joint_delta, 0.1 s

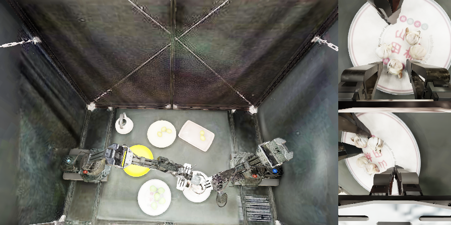R joints 22 -3 62 0 6 -90, -104 -204 17, -16 36 -92, 35 -85 -40, 0. L joints -4 39 -7 -14 30 24, -80 -120 19, -17 -46 -87, -94 34 0, 38. Camera -233 1 1252, 45 1 -89, 3 -100 0

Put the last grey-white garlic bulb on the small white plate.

R502505506505508498500 L502471513506518497501
